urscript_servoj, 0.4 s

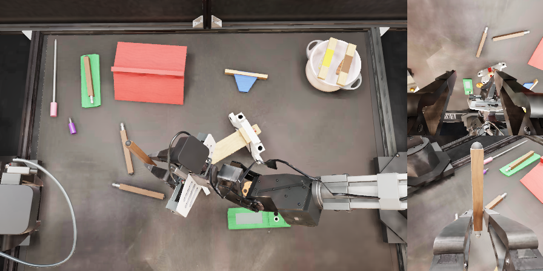R joints -1 22 22 37 -28 -17, 73 106 131, 29 89 -35, 91 -37 -19, 11. L joints -5 -36 29 4 82 -4, -2 252 261, 0 -30 -95, 100 0 0, 49. Camera 4 -1 705, 20 1 -98, -1 -100 -1
servoj([-0.0137, 0.3868, 0.3800, 0.6410, -0.4907, -0.2882]) # right
rq_move(207) # right
servoj([-0.0839, -0.6344, 0.5122, 0.0717, 1.4235, -0.0692]) # left
rq_move(44) # left

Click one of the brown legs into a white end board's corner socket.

servoj([-0.0170, 0.3214, 0.5149, 0.7148, -0.7013, -0.3400]) # right
rq_move(255) # right
rq_move(38) # left
